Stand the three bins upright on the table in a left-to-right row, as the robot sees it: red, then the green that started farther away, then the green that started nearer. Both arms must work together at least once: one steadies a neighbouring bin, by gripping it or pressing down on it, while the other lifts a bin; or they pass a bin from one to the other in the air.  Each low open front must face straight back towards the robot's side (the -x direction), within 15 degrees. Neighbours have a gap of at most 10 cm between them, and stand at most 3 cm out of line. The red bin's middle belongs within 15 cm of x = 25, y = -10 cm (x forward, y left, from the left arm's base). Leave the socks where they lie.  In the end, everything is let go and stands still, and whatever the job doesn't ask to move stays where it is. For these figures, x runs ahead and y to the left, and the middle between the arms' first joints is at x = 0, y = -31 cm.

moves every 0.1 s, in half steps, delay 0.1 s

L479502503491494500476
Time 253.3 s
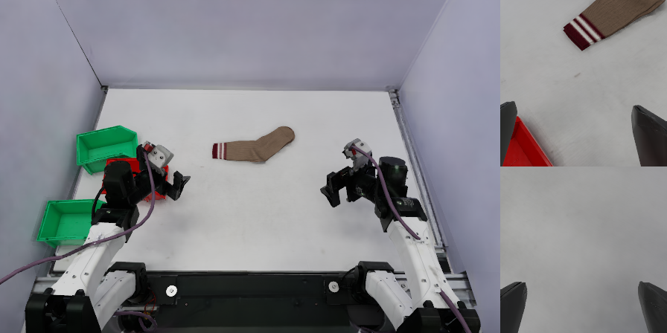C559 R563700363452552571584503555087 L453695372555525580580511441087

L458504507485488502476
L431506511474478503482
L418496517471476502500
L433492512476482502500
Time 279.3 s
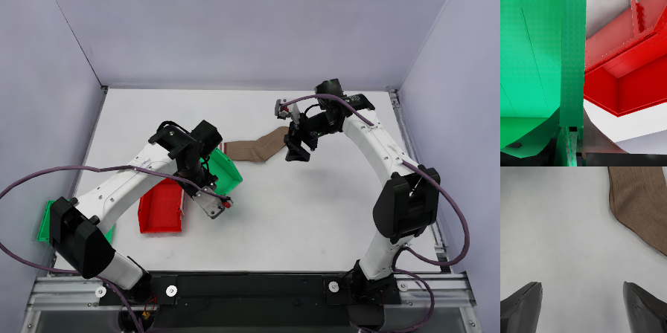C559 R530691384430570512518501598063 L467695356505599510426510433003

R460494474490472499500 L551544485500520509498
R463496470490472499500 L550554490498520508498
R461496467490470499500 L555566492494520510498
R453494469492468498500 L567578488492526511498
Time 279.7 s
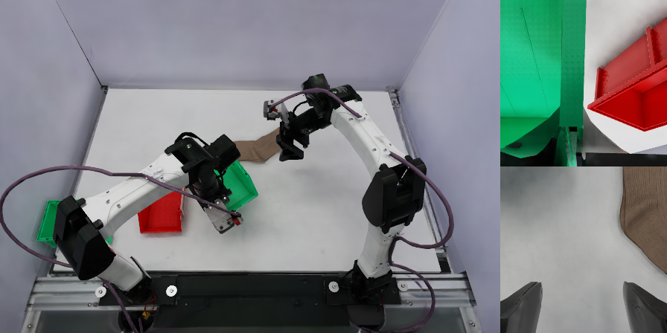C559 R524691383431573503506502600063 L477698351506599510418511444003

R460496470490472499500 L559570490492522511498
R462500462489472497500 L565564493493524508498
R464502461489472497500 L568556499494524506498
R462500462491472496500 L578554500494526506498
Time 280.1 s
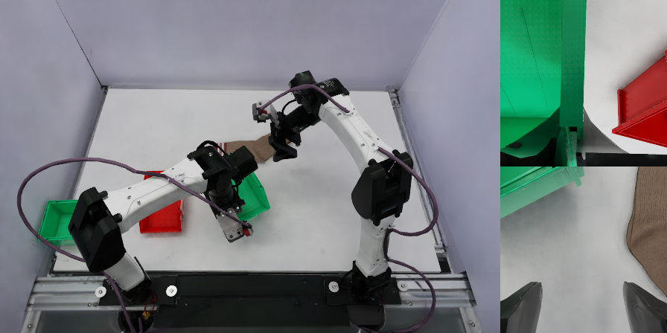C559 R519691382433574494494502600063 L486704349504600507411507454003

R465502462491474496500 L579544502495524503498
R473504465491478496500 L569534505496522500498
R481504467492482498500 L556528505496518500498
R486504471494484497500 L547526506496514500498
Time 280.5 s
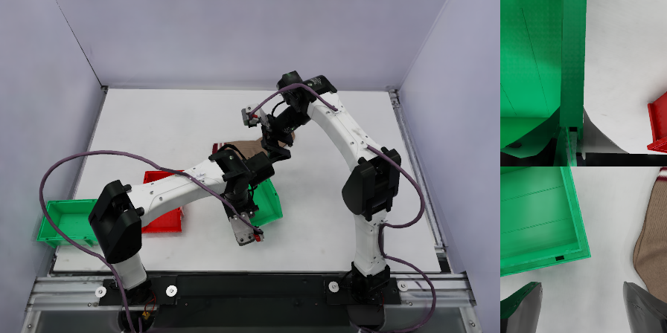C559 R514692380436576486483503599063 L495708348504600505407506464003

R487502473494486497500 L541528504495512503498
R487502477494486497500 L533530502496512505498
R489502476494488497500 L529530502496510505498
R490504478494490497500 L526530501496510505498
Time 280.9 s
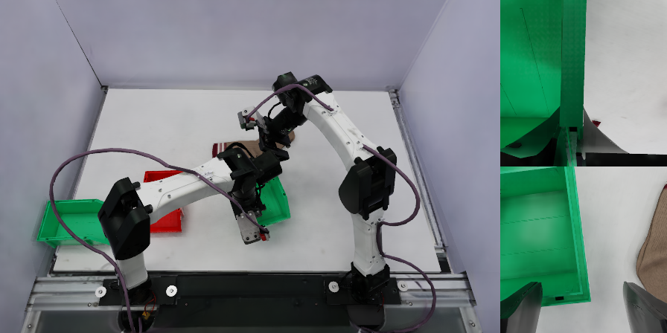C559 R512692378437576483478504598063 L501708349506600504405507469003

R492504477494490497500 L526530501496508505498
R490502478494490497500 L526530501494508506498
R492502482494492497500 L521530500494508506498
R495502482494494497500 L513530499494506506498
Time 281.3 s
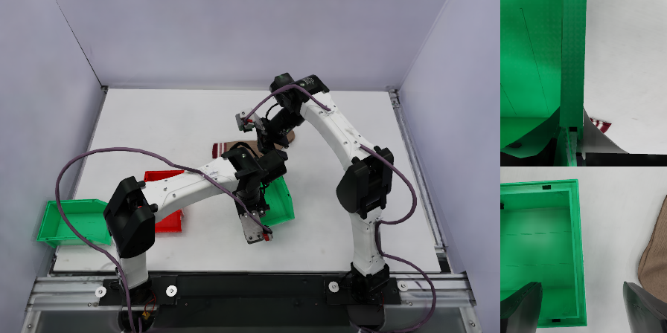C559 R511693377438576481476504597063 L504708350507600504404508472003

R499500482494494497500 L505530497495504507498
R499500482495494498500 L505530497495502507498
R497500483495494498500 L503530498495502507498
R497500483495496498500 L503530498495502507498
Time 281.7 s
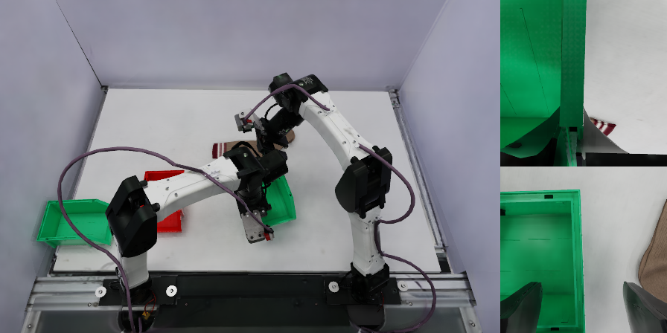C559 R511693377438576480475505597063 L505708350508600503404508473003

R497500486495496498500 L503526496497502506498
R497500490 L503516498
R499500494 L502506499
hold
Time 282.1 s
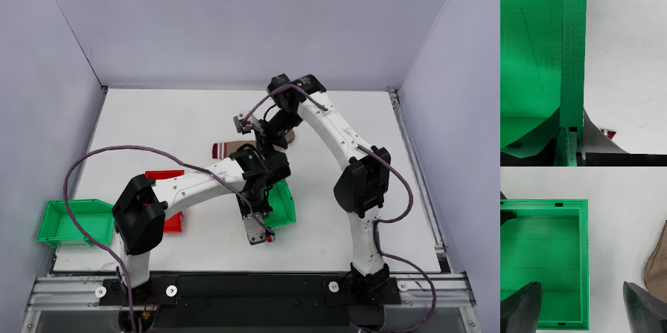C559 R511693376440577478473507596063 L505711349504600501404505474003

hold
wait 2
R495524496
R492546491
R491544491
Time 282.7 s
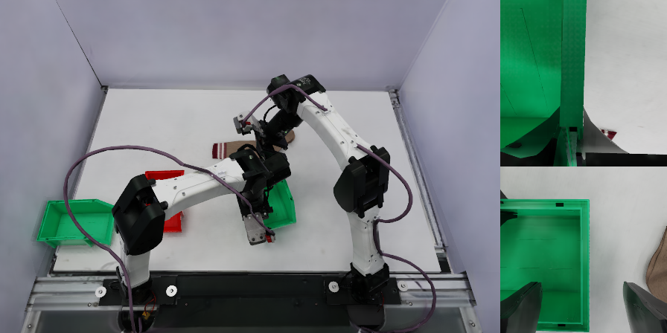C559 R511695375441577476473509596063 L506711349504600501404505474003

R485532494505500504500
R481512504513502507500
R485514502511502508500
R487512501510504506500
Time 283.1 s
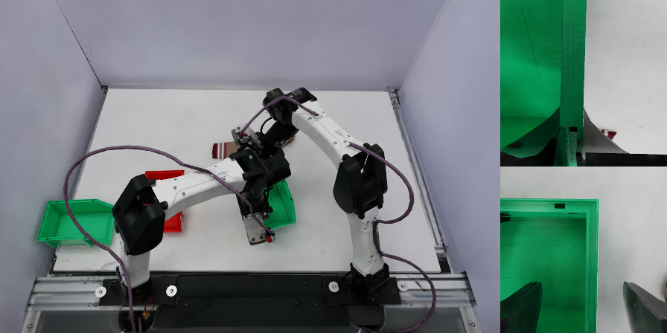C559 R510705373442577473472512595063 L505711349504600501404505474003

R488500507510504506500
R490494506510504506500
R491492505510504506500
R494496501507504505500
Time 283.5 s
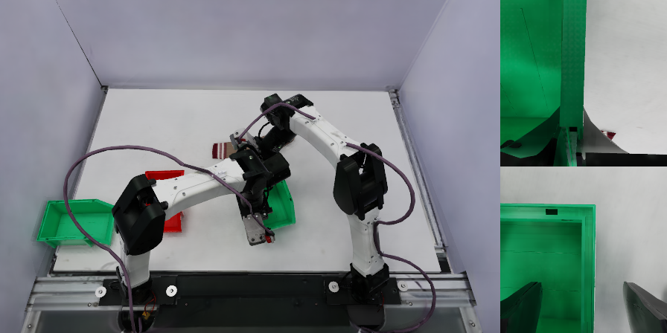C559 R509709373442577474472511595063 L505712349504600501404504474003

R493496499507502505500
R494492501507502505500
R494488501507502505500
R496486500506504503500
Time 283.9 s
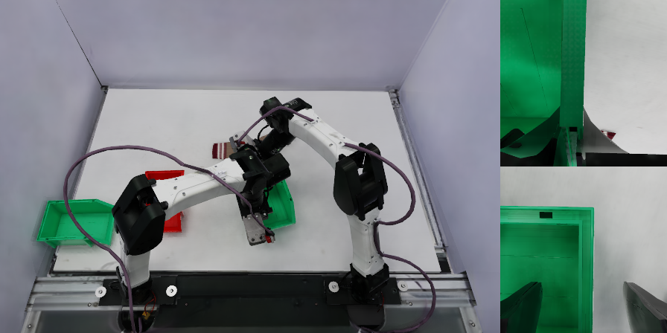C559 R508712373442577474472511595063 L505712349504600501404504474003

R497484499506504503500
R497486499506504503500
R499484498506502503460
R497482499506502503460
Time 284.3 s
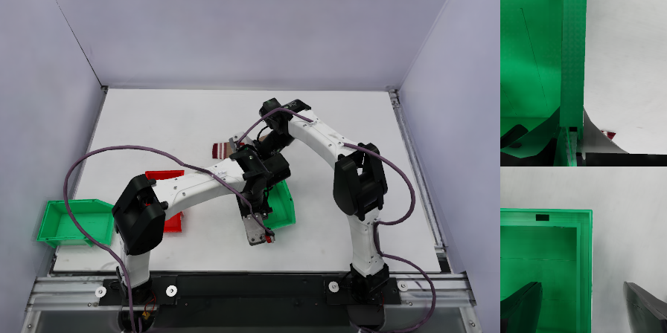C559 R508713373441577474472510595057 L505712349504600501404504474003

R497480499506502503460
R497480499506502503476
R499480498506502503481
R498480501506502503493
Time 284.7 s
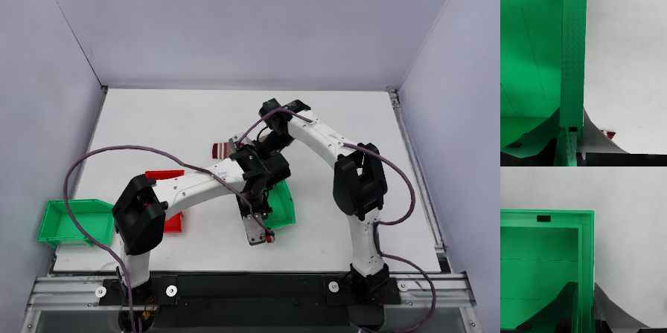C559 R508713373441577474472510595008 L505712349504600501404504474003

R500480500506502503493
R500482500504502503493
R499484498 L501500497
R496486497 L500500496
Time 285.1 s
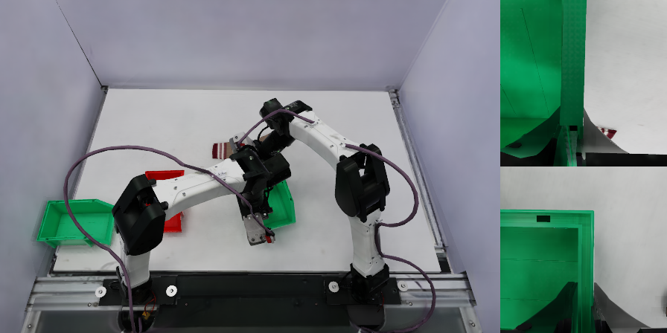C559 R508712373441577477472508596008 L505711350504600503403504474003

R496488497 L502500495
R495490496 L502500495
R495490496 L502502495
R495490496 L500502496
R495492496 L500502496
R495492496 L500502496
R496494497 L500504496
R496494497 L500504496
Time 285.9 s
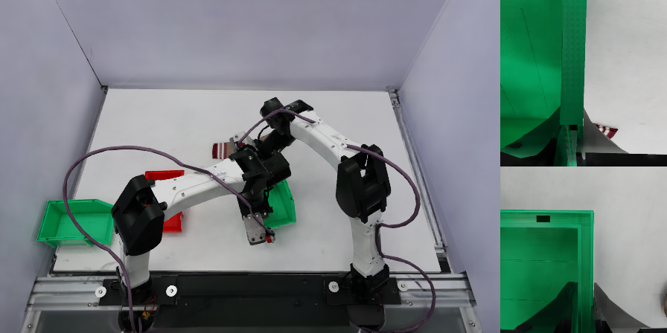C559 R508712373441578478473507596008 L506711350505600503403505475003

R496494497 L500504496
R496494497 L500504496
R495494498 L500504496
R495494498 L500504496
R496494500 L501504497
R496494500 L501504497
R496494500 L501504497
R496494500 L501504497497500499540
R496494500 L501504497497500499540
R497498504 L498502501500500500540
R509518509505498493493 L497496511506500503522
R517536509502500487493 L496496514507500505518
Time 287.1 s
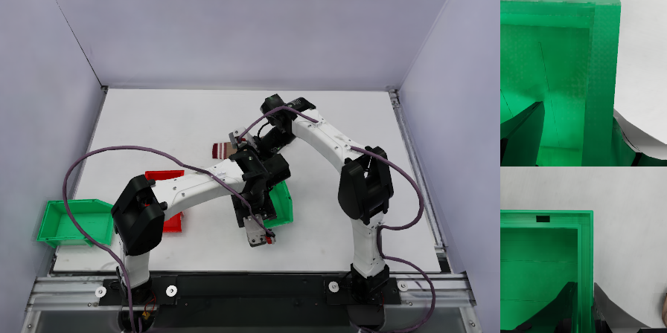C559 R506706372436573477473507596008 L506712348507600498403506475048

R517538509502500487493 L494496515507500505509
R517538509502500487493 L496494514506500503500
R516536507502500487493 L497492511507500501500
R513534507501500490493 L499490510
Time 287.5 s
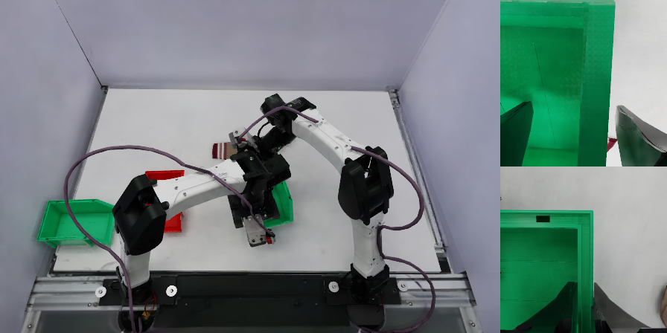C559 R506706372437574478473506596008 L506712348505600500403505475062

R509530504498500492493 L499462507
R504522503 L500436504
R501510502 L496408500504492495500
L484402493504484495500
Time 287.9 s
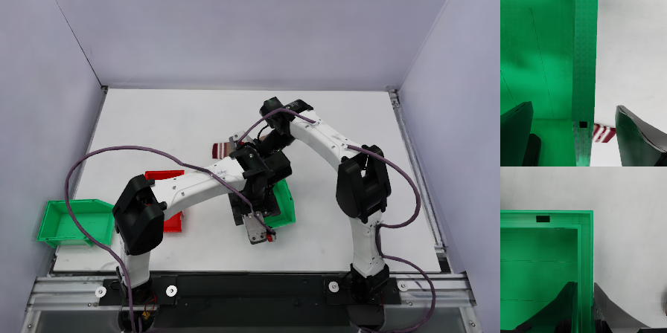C559 R508711373441577477473508596008 L507707350506600502403506475062

R498494501 L474422487502482499500
R475496505501506502493 L461440480504470495500
R452500509500512504493 L456450479509460491500
R425506514500518504493 L454458480513454486500
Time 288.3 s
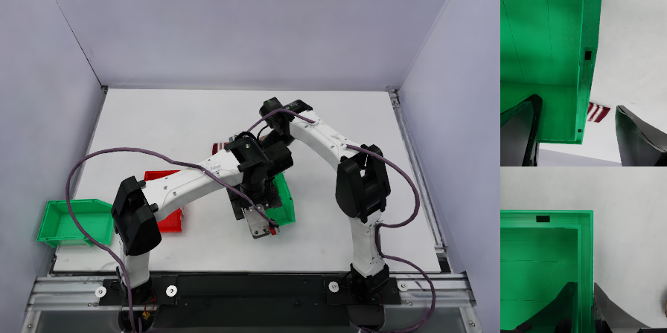C559 R507711373440577478474508596008 L505698350506600505406507467062

R406510516499522503493 L455466482512454484500
R404510522499524503493 L465474487512456484500
R402508530502528503493 L472480491514458483500
R402504534506532506493 L473484492515458482500
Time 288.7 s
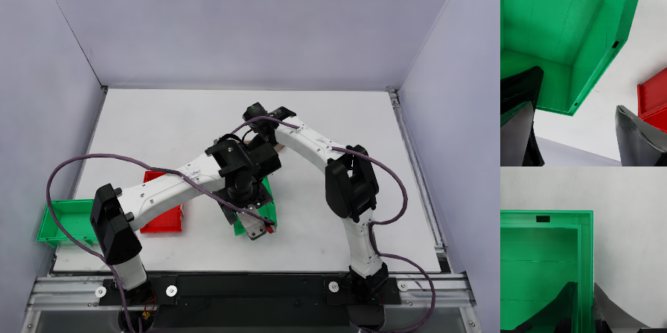C559 R496716373440577480480510597008 L497694348508599511415512449062

R409504535506532506493 L475484493514460483500
R422518532506528506493 L471480493516456480500
R434530533505524509493 L468480495518450479500
R453530531507520508493 L458484494520446478500
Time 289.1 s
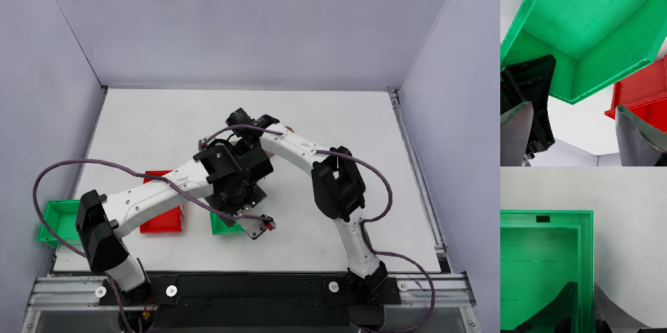C559 R485721374439578487491510599008 L491692346509598519426519435062

R468528525506514506493 L456482495520444475500
R479526516503510505493 L456484495520442475500
R483524510503506505493 L455486498522442474500
R486516508502504503493 L455488498522440474500
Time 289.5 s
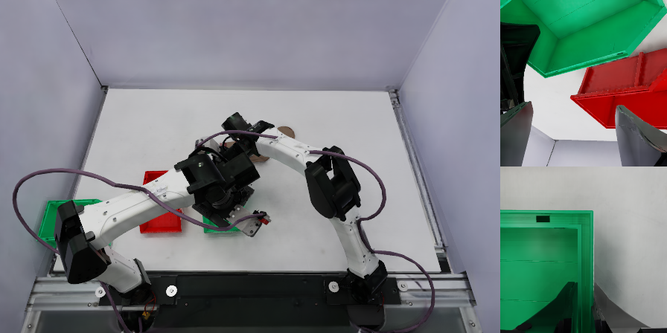C559 R482726377437577492496508600008 L483691345509595528446529421062

R487508505 L453492499522440474500
R487502505 L453492501522440474500
R487502505 L451492502522442474500
R487502505 L451494502523442476500
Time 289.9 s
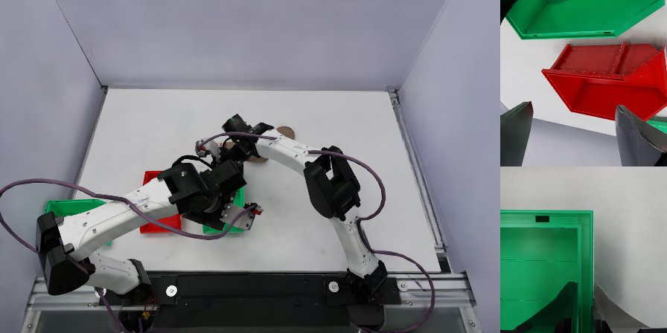C559 R482727377436577492497508600008 L475690344508592539470539413062

R487502505 L447494504523440476500
R489500504 L446496505525438475500
R493500504 L444496506525438475500
R495500503 L444498506525438475500
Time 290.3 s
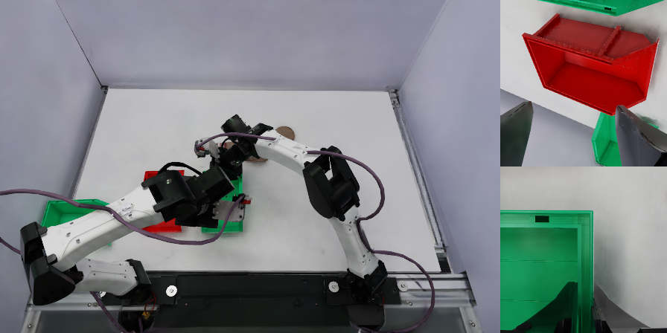C559 R480727378436576493497507600008 L466690343503588547496548412062

L442498507525440475500
L441500506525438475500
L441500506526440476500
L443500505527440475500
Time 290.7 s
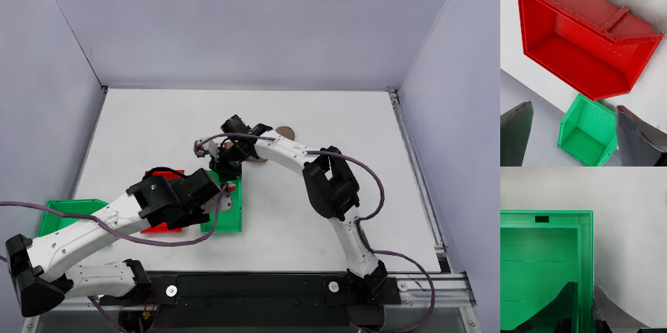C559 R480727378435576493498507600008 L456690342496584555523554419062

L440502504527440478500
L439502502527440478500
L437502503525440479500
L436504501525440479500
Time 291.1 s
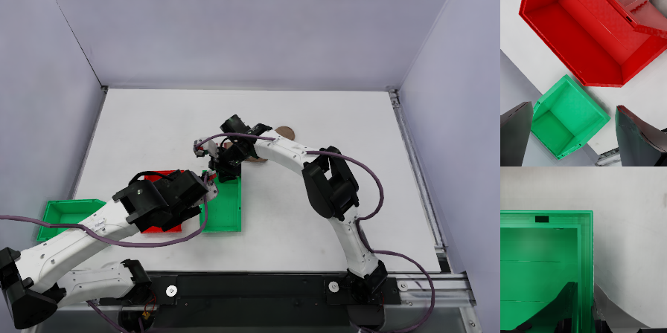C559 R480727378435576493498507600008 L447690342488579560547558434062

L436504500524440482500
L437506499524442482500
L439506498525442484500
L438506496525442484500
